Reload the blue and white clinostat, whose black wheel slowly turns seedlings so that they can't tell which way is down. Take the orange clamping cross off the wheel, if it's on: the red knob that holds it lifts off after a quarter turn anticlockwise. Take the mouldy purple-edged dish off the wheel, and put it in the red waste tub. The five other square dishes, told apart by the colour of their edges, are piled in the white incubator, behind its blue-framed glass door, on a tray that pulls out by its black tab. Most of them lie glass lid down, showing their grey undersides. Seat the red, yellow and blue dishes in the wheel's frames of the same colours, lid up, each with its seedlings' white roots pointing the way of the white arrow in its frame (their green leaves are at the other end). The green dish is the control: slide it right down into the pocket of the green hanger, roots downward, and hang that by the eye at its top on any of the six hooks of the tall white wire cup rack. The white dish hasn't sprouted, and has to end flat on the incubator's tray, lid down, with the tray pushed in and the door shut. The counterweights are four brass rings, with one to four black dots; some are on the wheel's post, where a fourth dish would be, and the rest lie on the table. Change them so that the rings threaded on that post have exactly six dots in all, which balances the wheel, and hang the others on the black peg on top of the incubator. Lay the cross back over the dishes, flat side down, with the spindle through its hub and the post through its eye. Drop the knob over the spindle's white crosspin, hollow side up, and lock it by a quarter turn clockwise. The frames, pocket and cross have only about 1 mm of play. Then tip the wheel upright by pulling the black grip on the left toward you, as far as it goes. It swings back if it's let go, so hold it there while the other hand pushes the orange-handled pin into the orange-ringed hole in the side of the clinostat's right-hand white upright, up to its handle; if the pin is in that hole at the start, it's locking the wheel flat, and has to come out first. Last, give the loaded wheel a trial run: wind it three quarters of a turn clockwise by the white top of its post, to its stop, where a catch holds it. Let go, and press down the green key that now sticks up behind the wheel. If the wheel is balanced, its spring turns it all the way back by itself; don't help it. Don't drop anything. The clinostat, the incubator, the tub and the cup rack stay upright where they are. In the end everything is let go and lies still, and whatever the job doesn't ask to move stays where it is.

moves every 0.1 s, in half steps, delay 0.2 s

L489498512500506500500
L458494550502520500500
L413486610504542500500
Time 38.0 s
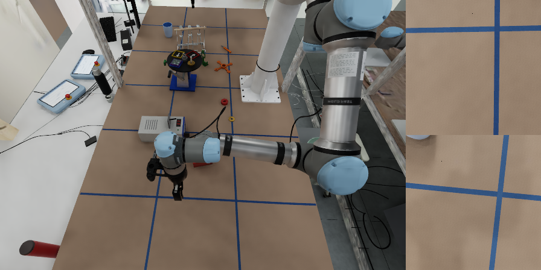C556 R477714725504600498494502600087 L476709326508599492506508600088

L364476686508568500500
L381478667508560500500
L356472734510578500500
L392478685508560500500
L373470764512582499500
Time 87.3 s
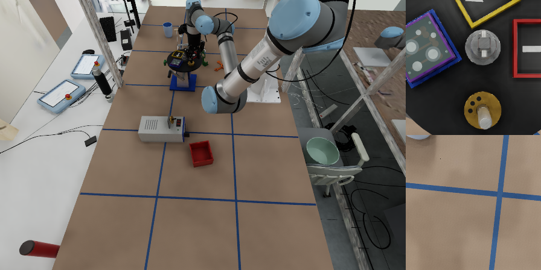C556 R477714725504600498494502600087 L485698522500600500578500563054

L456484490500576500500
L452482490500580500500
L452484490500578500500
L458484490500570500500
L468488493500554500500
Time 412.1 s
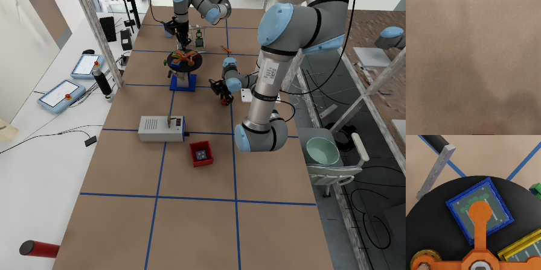C556 R468693542500600500435501576000 L535760493500600500453500588050

L500496498498500500460
L500496498498500500460
L500496498500500500460
hold
hold
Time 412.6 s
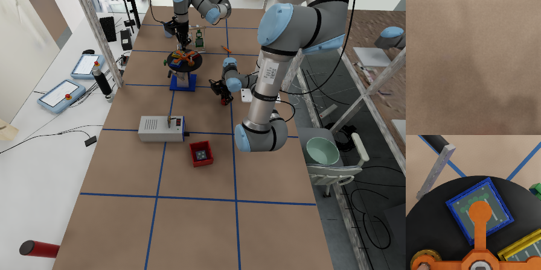C556 R468693542500600500435501576000 L535760493500600500452500588046

hold
hold
L500486502
L500474502
L500464502
L500464500
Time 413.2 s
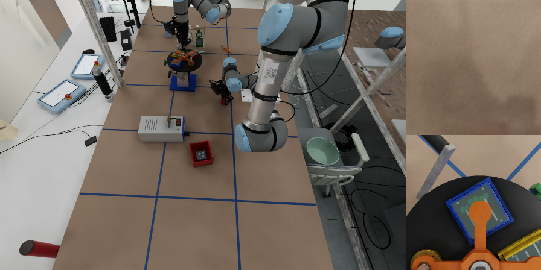C556 R468693542500600500435501576000 L536759493500600500453500588046

L498472498
L498482498
L498492498
L498496498
hold
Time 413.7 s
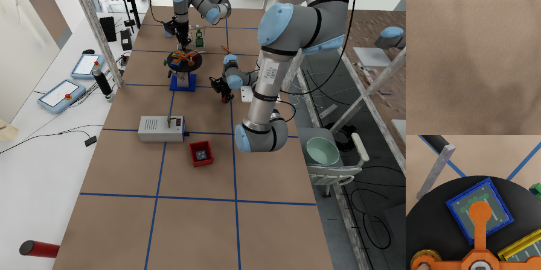C556 R468693542500600500435501576000 L536755493500600500453500588046

hold
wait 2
R500500498500498502500
R500498494496490504500
R499498484488480509500
R501494472481466515500
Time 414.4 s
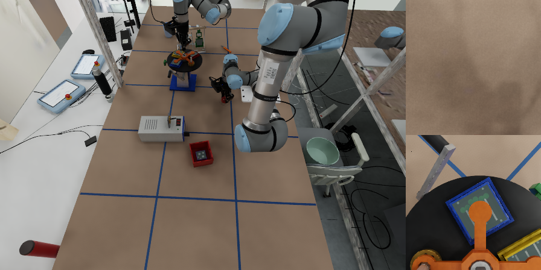C556 R468693542500600500434500575000 L536755493500600500453500588046

R506492464473452521500
R512484453467440527500
R520472445461428536500
R532458441456418542500
R543440438452410550500
